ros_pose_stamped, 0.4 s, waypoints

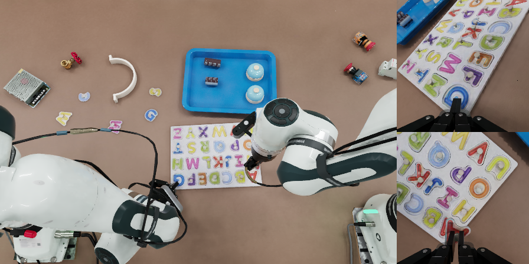R 156 -134 86, -1 -1 -100, 68 -73 0, 9. L 90 132 22, 62 -36 -70, -74 -57 -36, 0. Camera -110 23 1043, 35 3 -93, 1 -100 -3
right_pose: {position: {x: 0.1562, y: -0.1336, z: 0.0857}, orientation: {x: 0.931, y: 0.365, z: -0.007, w: 0.002}}
right_gripper: {position: 0.0086}
left_pose: {position: {x: 0.0902, y: 0.1322, z: 0.0217}, orientation: {x: -0.795, y: 0.465, z: -0.390, w: 0.001}}
left_gripper: {position: 0.0004}

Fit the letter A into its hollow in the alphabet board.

right_pose: {position: {x: 0.1268, y: -0.1353, z: 0.0612}, orientation: {x: 0.956, y: 0.294, z: 0.000, w: 0.001}}
right_gripper: {position: 0.0000}
left_pose: {position: {x: 0.0877, y: 0.1379, z: 0.0081}, orientation: {x: -0.799, y: 0.464, z: -0.383, w: 0.006}}
left_gripper: {position: 0.0002}
